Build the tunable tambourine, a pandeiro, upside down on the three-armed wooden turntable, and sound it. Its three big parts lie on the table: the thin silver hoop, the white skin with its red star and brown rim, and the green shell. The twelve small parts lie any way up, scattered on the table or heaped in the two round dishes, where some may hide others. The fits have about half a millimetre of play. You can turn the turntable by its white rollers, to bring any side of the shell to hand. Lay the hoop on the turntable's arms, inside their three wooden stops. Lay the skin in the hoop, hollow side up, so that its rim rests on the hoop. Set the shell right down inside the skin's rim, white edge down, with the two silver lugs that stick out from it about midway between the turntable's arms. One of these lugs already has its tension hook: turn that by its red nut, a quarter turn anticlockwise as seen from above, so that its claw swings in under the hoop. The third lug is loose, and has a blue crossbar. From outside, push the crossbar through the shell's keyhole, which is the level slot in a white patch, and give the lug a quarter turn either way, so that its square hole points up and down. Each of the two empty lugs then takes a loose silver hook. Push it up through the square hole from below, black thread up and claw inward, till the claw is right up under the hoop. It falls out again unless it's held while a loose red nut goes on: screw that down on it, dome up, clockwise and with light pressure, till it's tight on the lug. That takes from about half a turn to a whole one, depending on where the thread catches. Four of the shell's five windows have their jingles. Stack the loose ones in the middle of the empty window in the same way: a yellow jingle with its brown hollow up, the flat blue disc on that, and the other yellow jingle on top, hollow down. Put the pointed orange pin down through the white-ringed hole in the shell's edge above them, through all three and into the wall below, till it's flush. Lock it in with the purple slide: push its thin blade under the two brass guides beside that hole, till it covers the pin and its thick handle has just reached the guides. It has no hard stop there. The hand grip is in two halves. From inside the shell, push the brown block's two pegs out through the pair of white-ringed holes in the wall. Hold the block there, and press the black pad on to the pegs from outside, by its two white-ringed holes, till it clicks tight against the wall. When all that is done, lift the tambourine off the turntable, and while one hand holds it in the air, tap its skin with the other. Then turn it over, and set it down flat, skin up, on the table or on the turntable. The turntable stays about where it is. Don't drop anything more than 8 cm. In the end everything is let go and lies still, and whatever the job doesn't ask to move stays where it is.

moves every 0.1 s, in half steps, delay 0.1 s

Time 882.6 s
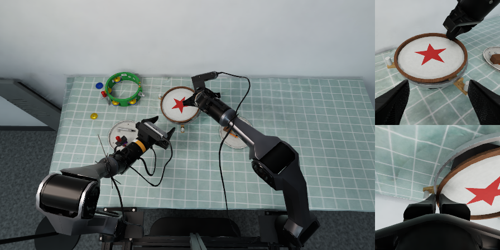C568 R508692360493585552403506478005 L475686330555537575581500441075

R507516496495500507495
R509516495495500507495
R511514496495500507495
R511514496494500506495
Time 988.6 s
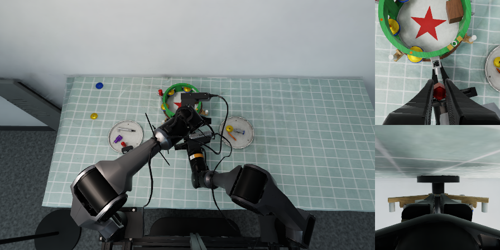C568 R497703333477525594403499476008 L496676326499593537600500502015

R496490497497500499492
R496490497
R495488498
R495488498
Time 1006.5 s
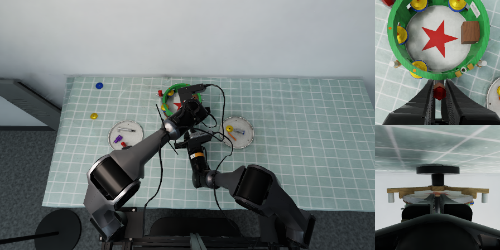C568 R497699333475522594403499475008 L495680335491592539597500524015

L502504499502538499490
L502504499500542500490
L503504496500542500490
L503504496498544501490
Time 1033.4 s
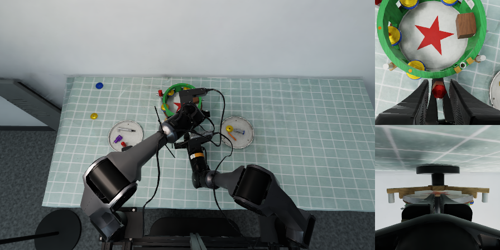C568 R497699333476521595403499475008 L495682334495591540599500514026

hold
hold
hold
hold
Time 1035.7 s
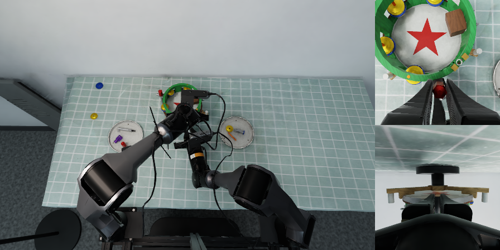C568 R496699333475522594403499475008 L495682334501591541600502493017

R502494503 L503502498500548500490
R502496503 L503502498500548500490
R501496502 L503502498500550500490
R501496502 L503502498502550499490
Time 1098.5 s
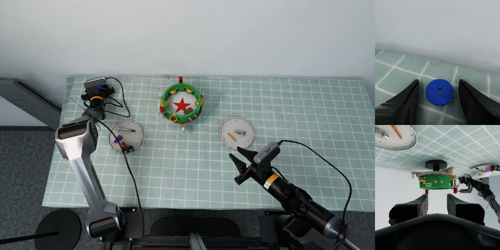C568 R536673298441541570423498436029 L388713392473540588596500529049

L500506500
L500506500
L501508497
L501508497
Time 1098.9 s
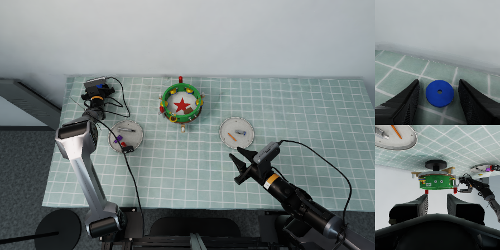C568 R536673298441541570423498436029 L388713392473539588596500529049

L501506497
L501506497
L501506497
L501506497
L501506497
L501506497
L501506497
L501504497
L501504497
L501504497
L499504498
L502504499
L499504498
L502504499
L500504500
hold
hold
L500500500
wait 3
L500500500500500500490
L500498500500500500490
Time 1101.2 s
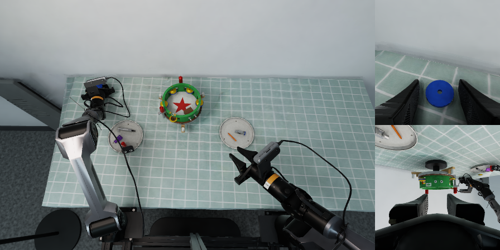C568 R536673298441541570423498436029 L388713392473539588596500529047

L500498500500500500460
L503498501500500500460
L503498501500500500467
L503498501500500500467
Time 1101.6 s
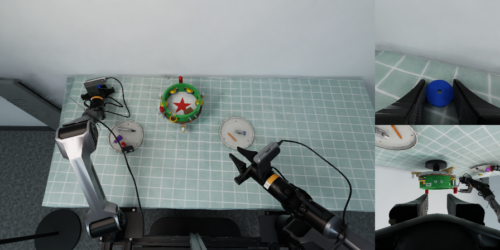C568 R536673298441541570423498436029 L388713392473539588596501529034

L503498501500500500467
hold
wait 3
L501474493
L501448486
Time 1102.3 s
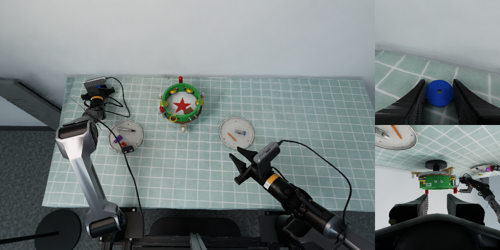C568 R536673298441541570423498436029 L388713392473540588596500529034

L513436465502504499490
L521426452505508502490
L527424446509510504490
L534430447512512505490
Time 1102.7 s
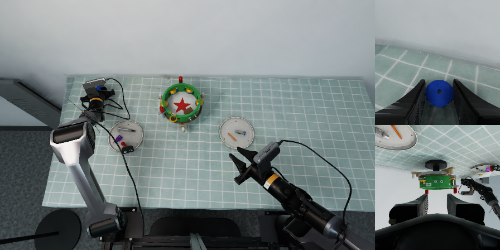C568 R536673298441541570423498436029 L392709385475545586596500528034

L542434447514514504490
L548436446513516502490
L535446469513512502490
L538448470514514504490
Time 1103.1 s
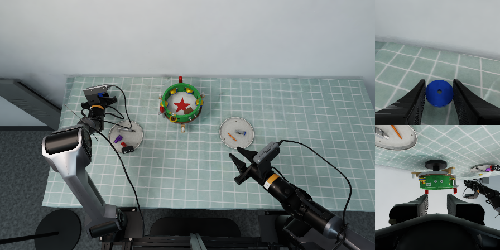C568 R536673298441541570423498436029 L399703374481545587598500522034

L545450466514516504490
L556450453513518502490
L562450452513520502490
L564450451513520502490
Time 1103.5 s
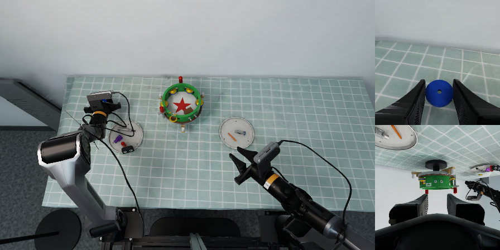C568 R536673298441541570423498436029 L407700366487545588599500515034

L565452452514520501490
L567454452513520499490
L569456451513520499490
L570458452512520500490
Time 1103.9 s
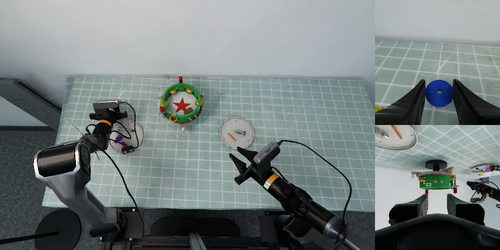C568 R536673298441541570423498436029 L417697356496545589600500505034

L571460454512520500490
L573460455512522500490
L572462453512522500490
L573462455513522499490
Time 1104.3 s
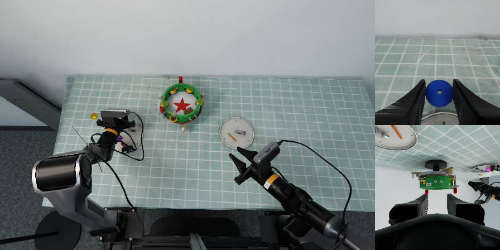C568 R536673298441541570423498436029 L429695347505545589600499495034

L576464456513522499490
L577466457513522499490
L578466459512522500490
L574468461512520500490
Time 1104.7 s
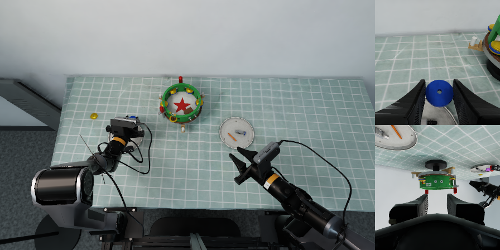C568 R536673298441541570423498436029 L442693338516544588599498483034

L574468461513518499490
L575472463511518499490
L576472467512520498490
L578472471512520498490
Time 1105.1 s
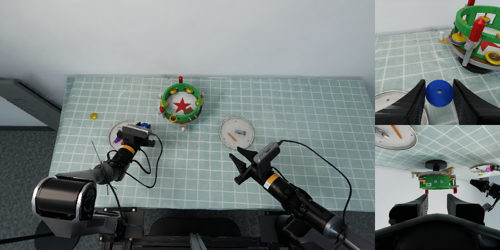C568 R536673298441541570423498436029 L455692330526544586596499472034

L582476482512520498490
L580478492512518498490
L569478501511514496490
L559480508511512496490
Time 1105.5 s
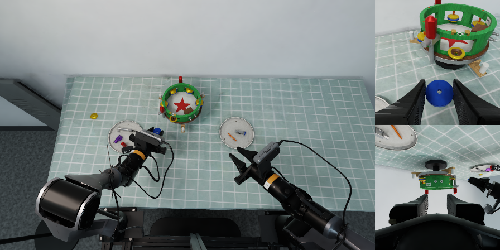C568 R536673298441541570423498436029 L468692324536544582592499460034

L543480524511508496490
L530480534511504496490
L521480538511502496490
L518480536511502496490
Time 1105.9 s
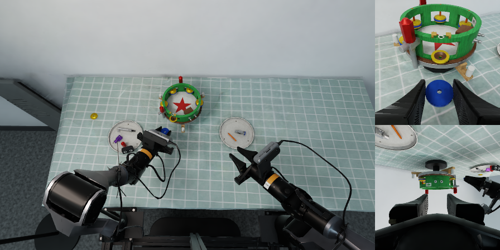C568 R536673298441541570423498436029 L474693326540544581590499456034

L516482532510502497490
L516482528510502497490
L516482528510502497490
L516484528510502497490
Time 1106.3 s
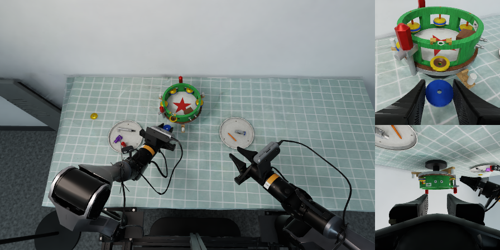C568 R536673298441541570423498436029 L476693329540543581590499456034

L513484523508502498490
L508482518508502498490
L506482515508502498490
L505482513508502498490
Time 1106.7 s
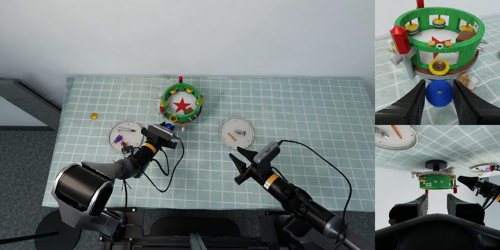C568 R536673298441541570423498436029 L477693331540543581590499456034

L505482513510502497490
L505482513510502497490
L504482511508500498490
L503486510506500499490
L501490506
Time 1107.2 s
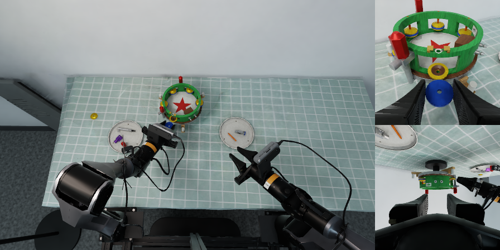C568 R536673298441541570423498436029 L478692332541541581589499455034

L499494503
hold
hold
hold
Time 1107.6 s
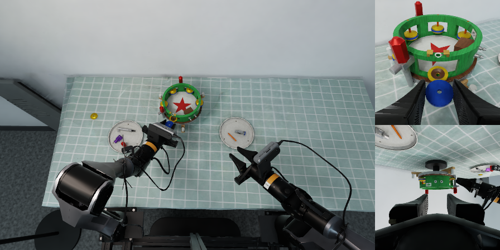C568 R536673298441541570423498436029 L478691332542540582589499455034

hold
L502498508
L504498516
L506498524
L506504524
L504510516
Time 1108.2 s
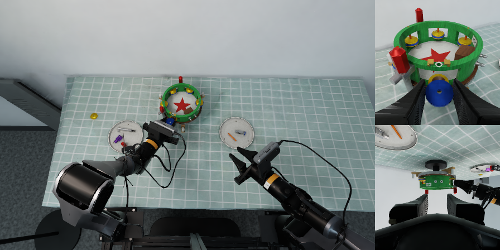C568 R536673298441541570423498436029 L479689335542537583589500455034

L505512513
L507512512
L507510512
L508510510
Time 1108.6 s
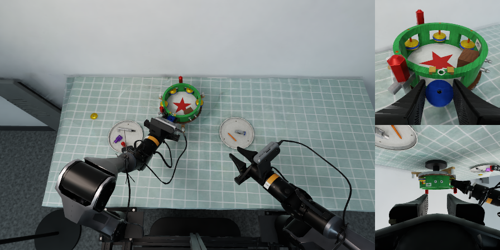C568 R536673298441541570423498436029 L480689338541538583590500455034

L507512508
L507510508
L506508510
L504508507
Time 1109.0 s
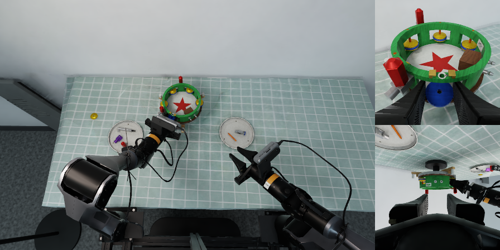C568 R536673298441541570423498436029 L481690339541539583590500455034

L505506504
L504504503
L503504501
L503504501
L503504501
hold
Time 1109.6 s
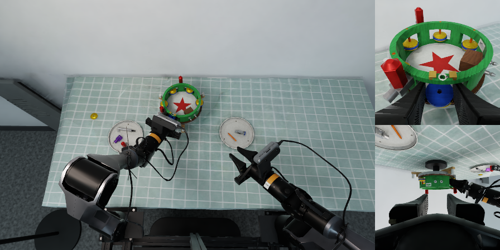C568 R536673298441541570423498436029 L481691340541539582590500456034

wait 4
L502502499
L503502498
L503504498
L503504498
L503504498
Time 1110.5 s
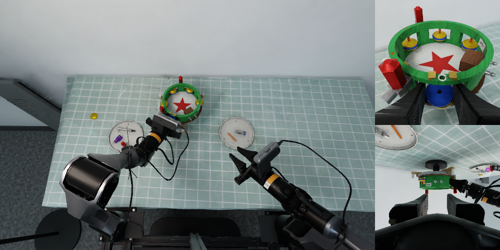C568 R536673298441541570423498436029 L482691340541540582589500455034

L503502498
L502502499
hold
L502502499
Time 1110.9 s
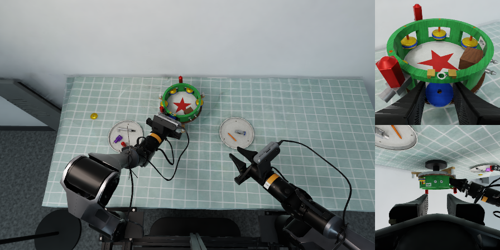C568 R536673298441541570423498436029 L482692340541540582589500455034

hold
hold
hold
hold
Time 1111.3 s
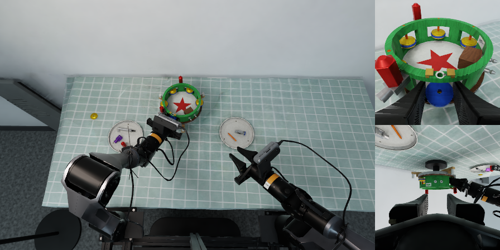C568 R536673298441541570423498436029 L482692340541540582589500455034

hold
hold
hold
hold
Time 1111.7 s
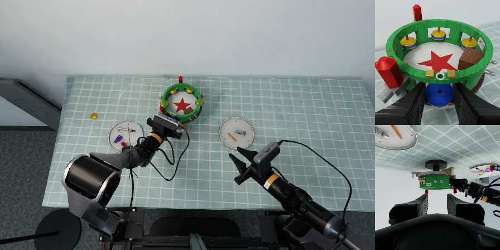C568 R536673298441541570423498436029 L482692340541539582589500455034

L499502498500500500514
L499502498500500500507
L499502498500500500506
hold
hold
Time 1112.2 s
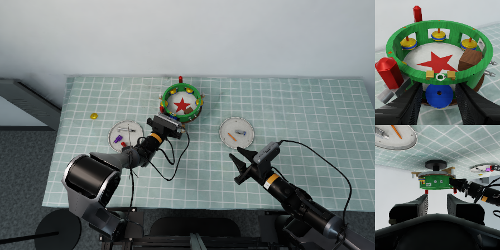C568 R536673298441541570423498436029 L482691340541539582589499455041

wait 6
L488500479
L476498456
L461496451500488500500
L452488458503476498500
